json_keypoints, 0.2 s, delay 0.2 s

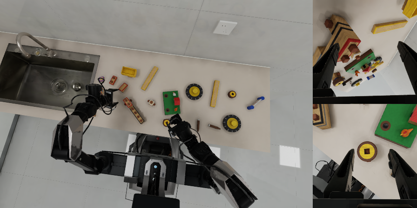R 289 -58 155, 47 45 -76, 58 -80 -11, 47. L 407 289 130, 47 -36 -80, 86 -3 52, 78. Camera 239 20 950, 18 3 -98, 13 -99 -1
{"right": {"points": [232.2, -111.5, 245.7, 269.5, -31.0, 158.3, 308.7, -84.9, 151.1]}, "left": {"points": [350.1, 332.1, 226.5, 448.7, 287.1, 155.3, 364.4, 290.3, 104.6]}}

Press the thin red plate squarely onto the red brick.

{"right": {"points": [231.9, -111.4, 245.7, 269.3, -30.6, 158.5, 308.8, -84.9, 151.2]}, "left": {"points": [399.7, 368.1, 219.9, 484.4, 302.7, 146.3, 429.6, 366.0, 93.5]}}
